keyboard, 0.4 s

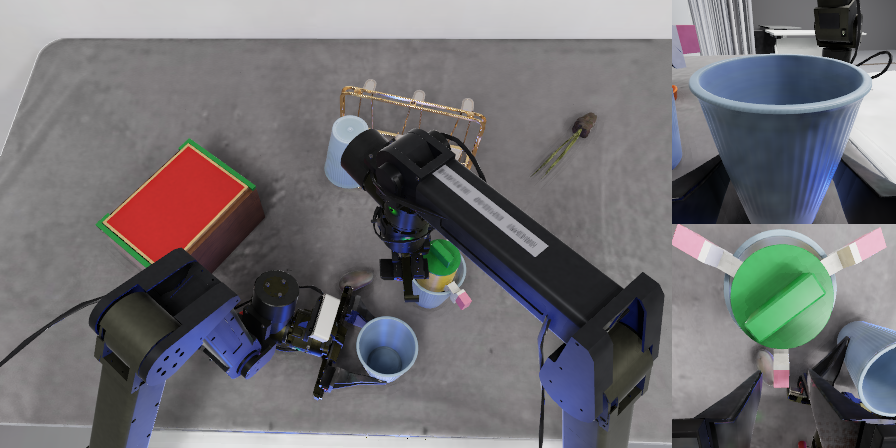R 68 723 297, 1 100 -3, 1 -3 -100, 33. L 49 817 184, 95 14 -27, -27 -1 -96, 69. Camera 864, -2 90 44, 100 3 0

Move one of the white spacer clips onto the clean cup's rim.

R> a1 f13 x1 L> x41
